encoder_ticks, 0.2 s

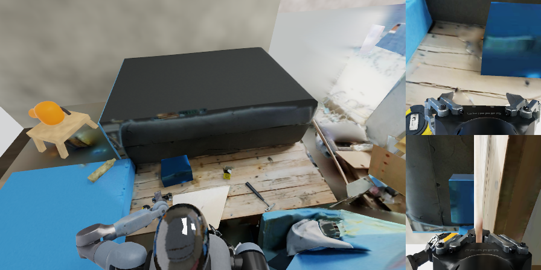R joints -82 71 6 66 88 -10 -52, 309 -76 37, 79 61 -3, -2 -2 -100, 10. L joints 24 -35 43 -109 -95 -1 -66, 495 273 141, 65 21 -73, 30 -95 0, 94. Camera -93 -65 1387, 69 2 -72, -1 -100 -3
1119,2853,2122,2800,3045,1932,1459,10,2325,1646,2537,808,968,2039,1295,94

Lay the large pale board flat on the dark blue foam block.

1108,2849,2127,2830,3053,1928,1464,0,2333,1656,2534,801,978,2031,1293,94
